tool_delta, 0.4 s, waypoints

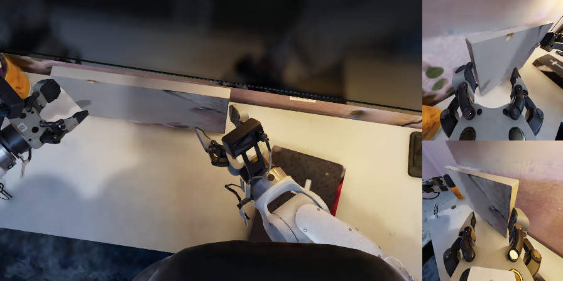R 7 822 215, -60 13 79, 80 14 58, 74. L -272 822 256, 72 15 68, 69 -12 -71, 75. Camera 1031, 0 98 21, 100 0 0

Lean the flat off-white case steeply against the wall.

R507482501505502501495 L504514505496501500495
